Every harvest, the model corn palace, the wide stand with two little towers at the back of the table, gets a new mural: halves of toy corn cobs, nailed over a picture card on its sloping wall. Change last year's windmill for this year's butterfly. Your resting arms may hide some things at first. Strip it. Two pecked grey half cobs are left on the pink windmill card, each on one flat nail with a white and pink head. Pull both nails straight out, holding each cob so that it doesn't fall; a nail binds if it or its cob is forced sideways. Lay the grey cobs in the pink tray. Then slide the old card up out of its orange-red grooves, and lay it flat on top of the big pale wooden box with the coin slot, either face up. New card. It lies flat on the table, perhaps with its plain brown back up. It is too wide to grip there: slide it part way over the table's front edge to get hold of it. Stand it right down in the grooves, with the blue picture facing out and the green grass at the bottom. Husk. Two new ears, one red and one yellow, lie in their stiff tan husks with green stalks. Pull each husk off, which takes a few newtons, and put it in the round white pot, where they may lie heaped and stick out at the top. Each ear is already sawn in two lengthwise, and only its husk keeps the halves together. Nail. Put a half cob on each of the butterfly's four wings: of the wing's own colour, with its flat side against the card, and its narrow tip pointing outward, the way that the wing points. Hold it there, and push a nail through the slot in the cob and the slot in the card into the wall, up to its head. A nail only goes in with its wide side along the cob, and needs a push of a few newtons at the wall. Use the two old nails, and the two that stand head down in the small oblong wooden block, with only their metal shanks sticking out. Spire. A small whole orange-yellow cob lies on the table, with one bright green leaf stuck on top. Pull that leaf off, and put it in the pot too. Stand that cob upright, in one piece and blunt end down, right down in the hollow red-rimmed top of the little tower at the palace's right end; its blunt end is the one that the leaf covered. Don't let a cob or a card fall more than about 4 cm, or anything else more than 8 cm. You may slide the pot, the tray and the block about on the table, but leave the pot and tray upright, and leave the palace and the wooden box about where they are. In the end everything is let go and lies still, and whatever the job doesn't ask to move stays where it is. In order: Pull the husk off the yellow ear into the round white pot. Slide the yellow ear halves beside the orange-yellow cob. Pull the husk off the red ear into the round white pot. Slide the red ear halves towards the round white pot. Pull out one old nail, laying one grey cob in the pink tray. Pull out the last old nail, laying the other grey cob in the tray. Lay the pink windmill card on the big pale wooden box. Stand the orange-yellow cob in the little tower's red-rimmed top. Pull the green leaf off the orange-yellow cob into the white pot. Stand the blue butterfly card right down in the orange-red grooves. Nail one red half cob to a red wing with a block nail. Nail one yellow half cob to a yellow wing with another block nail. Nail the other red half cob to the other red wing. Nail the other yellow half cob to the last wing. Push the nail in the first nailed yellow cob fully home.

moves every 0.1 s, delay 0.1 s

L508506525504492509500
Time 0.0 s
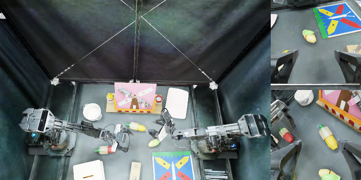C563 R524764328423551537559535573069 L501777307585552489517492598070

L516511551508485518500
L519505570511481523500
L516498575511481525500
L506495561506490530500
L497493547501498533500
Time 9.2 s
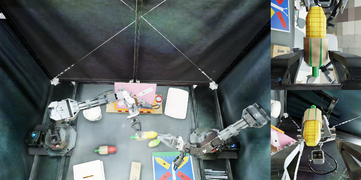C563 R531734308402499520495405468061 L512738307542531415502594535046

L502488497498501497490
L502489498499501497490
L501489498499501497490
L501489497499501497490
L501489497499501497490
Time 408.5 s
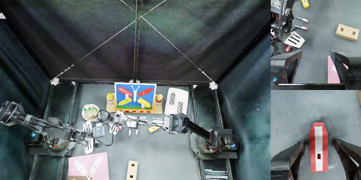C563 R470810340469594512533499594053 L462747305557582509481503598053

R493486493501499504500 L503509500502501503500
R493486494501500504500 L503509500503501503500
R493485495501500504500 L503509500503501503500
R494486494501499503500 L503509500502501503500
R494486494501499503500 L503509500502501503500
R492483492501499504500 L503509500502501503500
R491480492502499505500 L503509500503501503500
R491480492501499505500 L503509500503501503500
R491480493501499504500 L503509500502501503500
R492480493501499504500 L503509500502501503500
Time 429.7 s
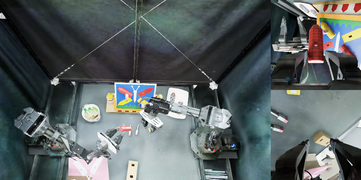C563 R526775320505590458565465433039 L487756319570533564572467439031

R555544511530476482500 L508465499481494476490
R539534520531473484500 L512455517478490470490
R526527525531471486500 L513454527478489468490
R504517528531470488500 L512458533479489467490
R489513527531469489500 L510461535480489467490
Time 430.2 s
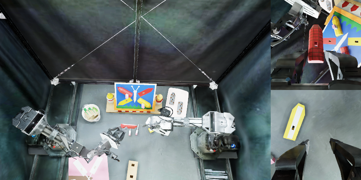C563 R545789326533594508582476447039 L491743323573523564557427462031

R466505523532470492500 L509465537480489466490
R447499519533469495500 L508469538481490465490
R430495509532473498500 L508474539481491465490
R419493500530476501500 L508479540482492465490
R417495490526482504500 L509488540483494465490
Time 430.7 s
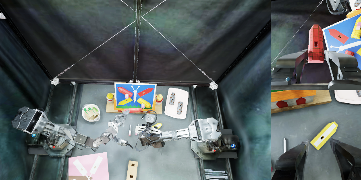C563 R531790334527578557596485475039 L495731338570508571519402493031

R419499483523487506500 L510495540483496466490
R435509482516494506500 L510502539483498466490
R450518482511498506500 L511509539482499466490
R470527489506500504500 L511517537481501467490
R485533493503500503500 L511522535481503468490
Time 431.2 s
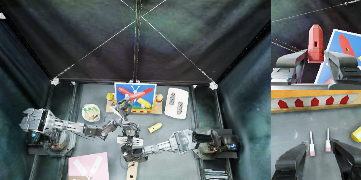C563 R500793328512560579599496488039 L499731358564492576459412525031

R493523497502499502500 L507515522489503481490
R495512498 L503507509496502493490
R496504498
R497503498 L500501497
R497502498 L499501498
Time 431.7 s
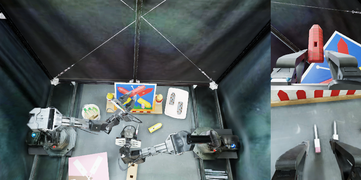C563 R497799328511560580599498487039 L501735366563488576442427536031

R497502498 L499501497
R497502498 L500502497
R497502498 L499501497
R497502498 L499501497
R497502498 L499501498
R497502498 L499501498
R497502498 L499501498
R497502498 L499502498
R497502498 L499501497
R497502498 L499501498
R497502498 L499501497
R497502498 L499501498
R497502498 L499501497
R497501498 L499501497
R497507498502498501500 L499502498
R495512498502496501500 L499501497
R496515498502496501500 L499501498
R499516499502496500500 L499501497
R500515498502496499500 L499501498
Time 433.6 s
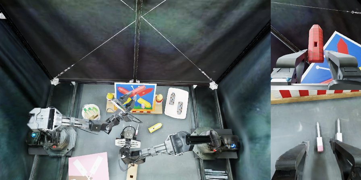C563 R496802328508559580599500490039 L502735366564488576443427536031

R500510499502497499500 L499501497
R500509500502497499500 L499501498
R500509499502497500500 L499501497
R500511499502497500500 L499501498
R500512499502497499500 L499501498
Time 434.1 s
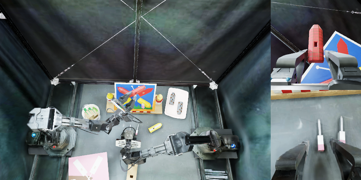C563 R496805328506559581600500493039 L502735366564488576443427536031

R500509499502498499500 L499501498
R501507499 L500500497
R501504499 L499501497
R501503498 L499501498
R501504499 L499502498
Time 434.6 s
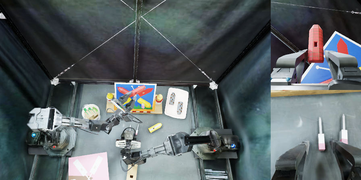C563 R496808328505558581600500494039 L502735366564488576442427536031

R501504499 L499501498
R501504499 L499501498
R501503499 L499501498
R501503499 L499500498
R501503499 L499501498
R501502499 L499501498
L499501498
R501502499 L499502498
L499501498
L499500498
R501502499 L499502498
L499501498
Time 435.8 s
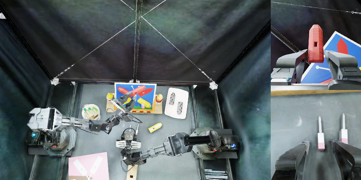C563 R496808328504557582600500495039 L502735366564488576442427536031

L499501498
L499500498
L499501498
L499501498
R501499502499500499500 L499501498
R502498504498500499500 L499501498
R502497504 L499501498
R501496503 L499501498
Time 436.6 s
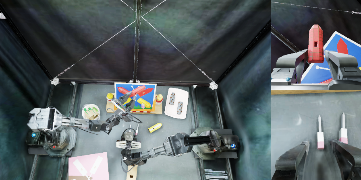C563 R496809327504557582600499495039 L502735366564488576442427536031

R501497503 L499500498
R501497503 L499501498
R500497503 L499502498
R500496503 L499501498
R501497503 L499500498
R501497503 L499500498
R501497503 L499501498
R501496503 L499501498
R501497503 L499501498
R501497503 L499501498
R501496504 L499501498
R501497504 L499500498
R501497503 L499500498
R501497503
R501496503
R501497503
R500497503
R501497503498501500461
R501497503498501500461
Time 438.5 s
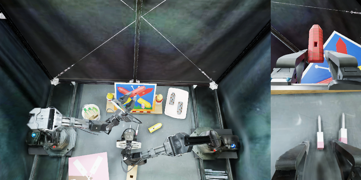C563 R496809327504557582600499496032 L502736365564488576443427537031

R501497504498501500476
R501497504499501500489
R501497503499501500489
R501497503499501500489
R500497504
R500496503
R501497504
R501497503
R501497504
R500497504
R500497504
R501497504
R501497503
R501484503
R501470503
